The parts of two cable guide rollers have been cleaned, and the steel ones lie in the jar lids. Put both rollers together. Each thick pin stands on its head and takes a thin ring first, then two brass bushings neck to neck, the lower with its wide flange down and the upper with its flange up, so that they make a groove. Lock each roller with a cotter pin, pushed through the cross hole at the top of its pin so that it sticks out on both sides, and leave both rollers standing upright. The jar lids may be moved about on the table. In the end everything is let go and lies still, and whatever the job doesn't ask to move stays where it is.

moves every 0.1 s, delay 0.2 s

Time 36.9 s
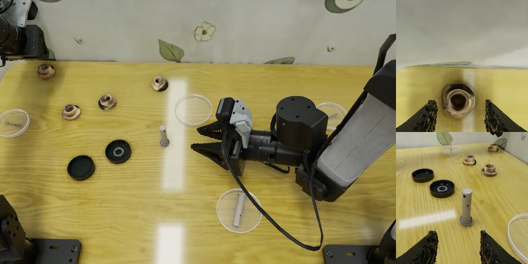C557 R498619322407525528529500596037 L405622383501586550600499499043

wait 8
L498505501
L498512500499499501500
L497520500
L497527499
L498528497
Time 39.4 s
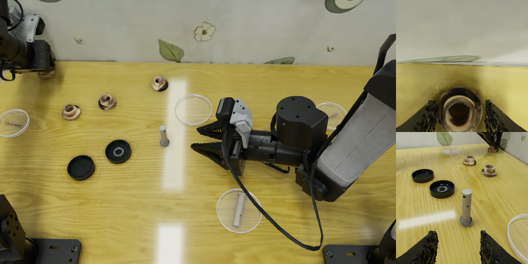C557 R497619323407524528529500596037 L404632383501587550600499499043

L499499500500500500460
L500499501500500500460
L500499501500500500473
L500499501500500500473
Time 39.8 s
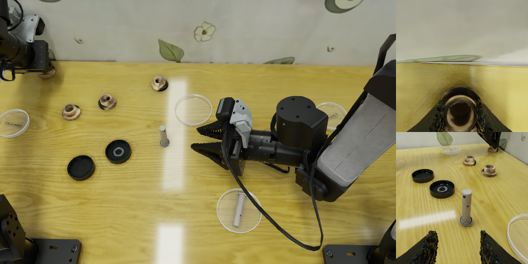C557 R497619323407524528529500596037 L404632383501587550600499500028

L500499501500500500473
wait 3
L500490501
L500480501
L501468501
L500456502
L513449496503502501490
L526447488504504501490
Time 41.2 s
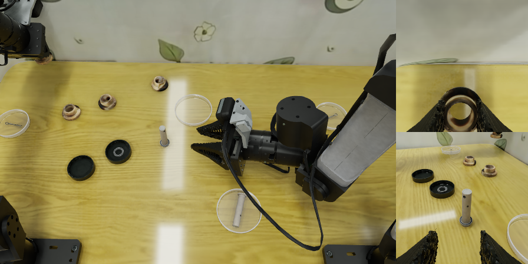C557 R497619323407524528529500596037 L414616380503585552600501492028

L559493450497510498490
L558491448497511499490
L558486451498512499490
L557483453498513499490
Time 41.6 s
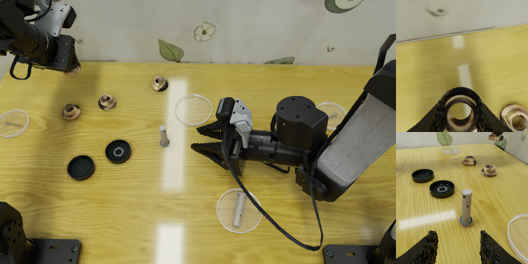C557 R497619323407524528529500596037 L437615364512587549596501474028

L555483454498514499490
L554485454498514499490
L553488453498515499490
L553489453498516499490
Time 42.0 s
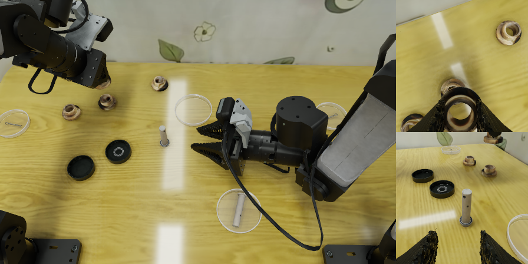C557 R497619323407524528529500596037 L457610351522586545589501454028

L552490453498517500490
L552490454499517500490
L545497461499514499490
L538501468500511498490
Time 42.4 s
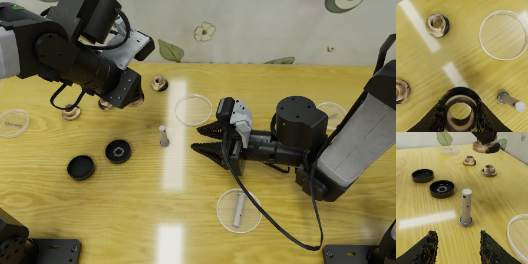C557 R497619323407524528529500596037 L474609338530588538577501437028

L521509483501504498490
L510517493
L504513499
L504505503501498498490
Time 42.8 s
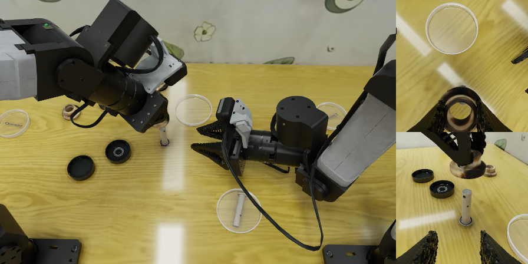C557 R497619323407524528529500596037 L482612329534588533569500428028

L506497504502498496490
L506496503502498496490
L505496502502498497490
L504497501501498497490
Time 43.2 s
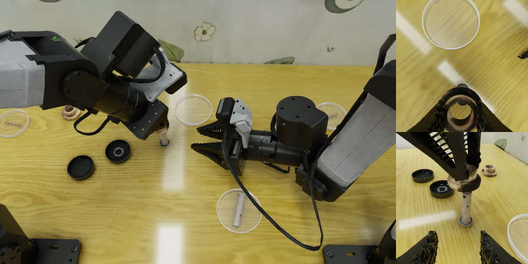C557 R497619323407524528529500596037 L482614330533588533570501428028

L503497500
L502498500
L502498499
hold
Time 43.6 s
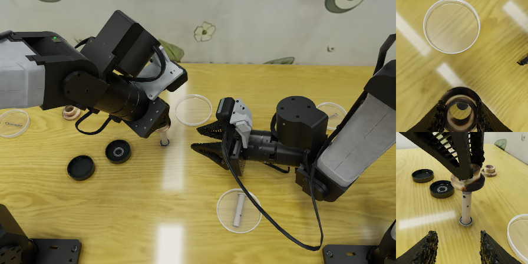C557 R497619323407524528529500596037 L483614330535587534571500430028

hold
hold
hold
hold
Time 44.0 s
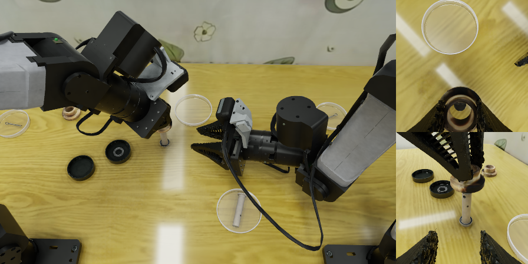C557 R497619323407524528529500596037 L483614330535587535571499430028

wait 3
L499501500
L499504500
L499506500
L500506501
L501504502
L501502502
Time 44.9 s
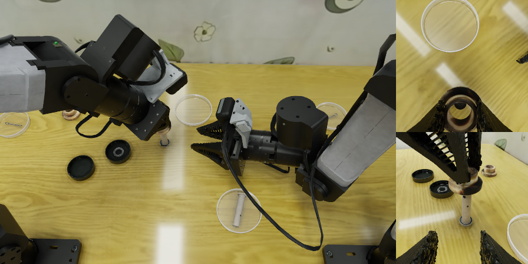C557 R498619323407524528529500596037 L483615329535587534571499430028

L501502502
L500502502
L500502501
L500502501
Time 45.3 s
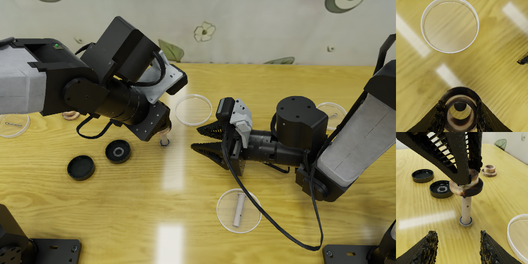C557 R498619323407524528529500596037 L483615330535587535571499430028

L500502501
L500502501
L500502501
L500502500
L500502500
L500502500
L500502500
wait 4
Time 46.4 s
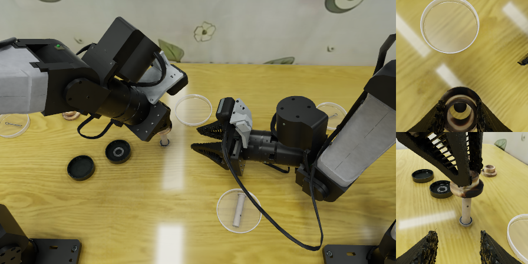C557 R498619323407524528529500596037 L483616330535587535571499430028

L500502500
L500504500
L500506500
L499508500
L499510499
L499512500
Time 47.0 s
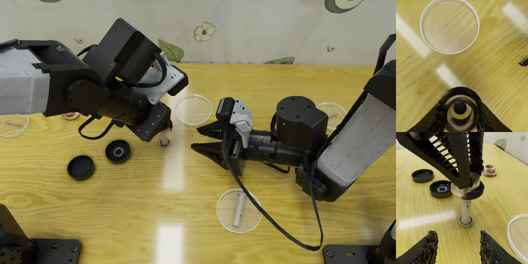C557 R498619323407524528529500596037 L483617330535587535571499430028

L500514500
L500516501
L500516501
L501516501
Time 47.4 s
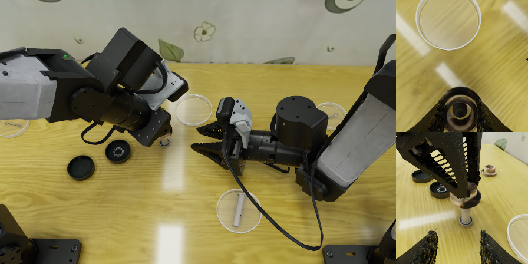C557 R498619323407524528529500596037 L483621329535587534571499430028

L501515502
L501515502
L501513502
L501511502
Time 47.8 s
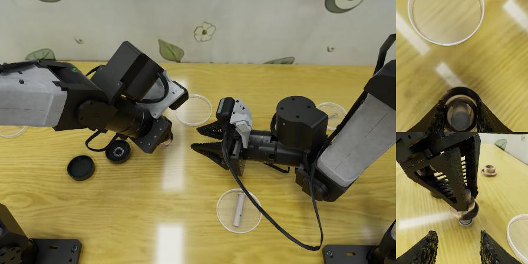C557 R498619323407524528529500596037 L483627329535588534571499430028

L501509502
L500508501
L500505501
L499503501
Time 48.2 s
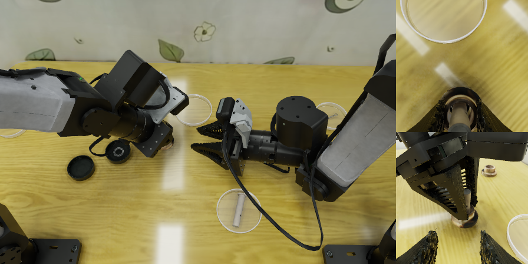C557 R498619323407524528529500596037 L483630329535587534571499430028

L499501501501501500514
L499501500501501501514
L498502500500501501513
L497503499
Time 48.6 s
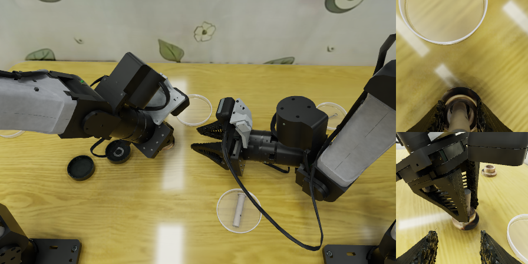C557 R498619323407524528529500596037 L484630330536586535571499430041

L497503499
L497503499
L497503499
L497503498
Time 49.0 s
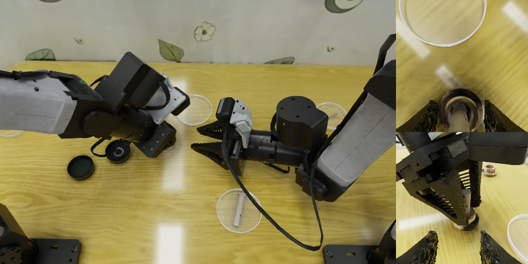C557 R498619323407524528529500596037 L483630330536586535571500429041

L498502498
L499501499
hold
hold
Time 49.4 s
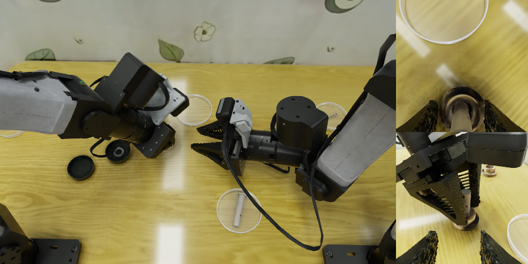C557 R498619323407524528529500596037 L483631330535587535571500429041

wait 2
L500493499
L500487499
L500471499
L502454502
L500435505503499497500
L495428505502497497500
L470450510501489499500
